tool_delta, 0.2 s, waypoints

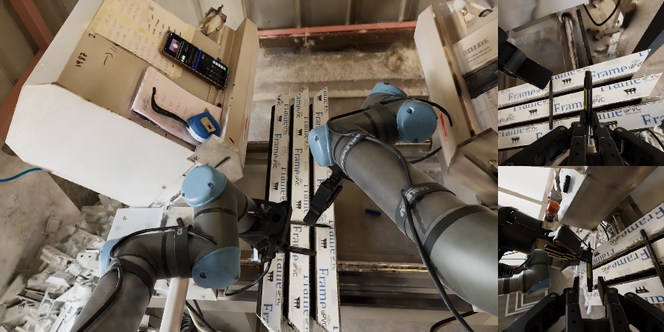R 39 771 460, -60 57 -56, 26 80 54, 32. L -33 818 422, 39 92 7, -30 19 -93, 13. Camera 1060, -10 78 62, 99 13 0

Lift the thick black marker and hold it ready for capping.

R500499509500500500501 L501487488509503496487
